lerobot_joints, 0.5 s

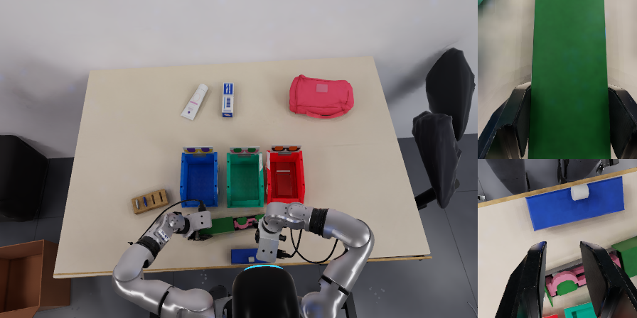R joints -107 -55 93 -17 20 -13 73, 186 -33 104, -27 13 -96, 18 98 8, 27. L joints -54 75 -69 -1 -41 5 -42, 244 136 14, 9 -64 -76, -99 -15 1, 47. Camera 33 38 1035, 41 0 -91, 0 -100 0
{"right_j1.pos": -106.8, "right_j2.pos": -55.4, "right_j3.pos": 93.0, "right_j4.pos": -17.4, "right_j5.pos": 20.1, "right_j6.pos": -12.8, "right_j7.pos": 73.0, "right_grip.pos": 33, "left_j1.pos": -54.4, "left_j2.pos": 74.8, "left_j3.pos": -69.4, "left_j4.pos": -0.6, "left_j5.pos": -41.2, "left_j6.pos": 5.2, "left_j7.pos": -42.4, "left_grip.pos": 58}

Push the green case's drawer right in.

{"right_j1.pos": -95.8, "right_j2.pos": -69.6, "right_j3.pos": 91.9, "right_j4.pos": -3.4, "right_j5.pos": 36.9, "right_j6.pos": -23.6, "right_j7.pos": 71.9, "right_grip.pos": 33, "left_j1.pos": -54.4, "left_j2.pos": 74.8, "left_j3.pos": -69.4, "left_j4.pos": -0.6, "left_j5.pos": -41.2, "left_j6.pos": 5.2, "left_j7.pos": -42.4, "left_grip.pos": 4}
